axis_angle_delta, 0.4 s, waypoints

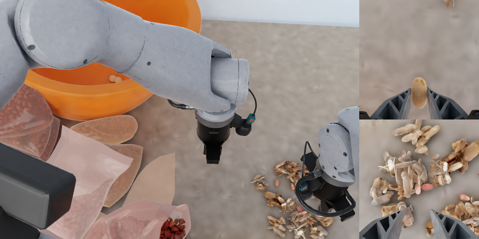R 416 -289 48, 0 0 -100, 69 73 0, 26. L 435 -43 53, 0 0 -100, -94 -35 0, 16. Camera 1 -166 856, 51 23 -83, 41 -91 0

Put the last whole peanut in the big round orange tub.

right position: 0.0 0.0 0.0; rotation: 0.29 0.21 -0.93 0.1; gripper: 2.7
left position: 4.2 5.3 11.0; rotation: 0.65 -0.47 0.60 1.4; gripper: 1.1
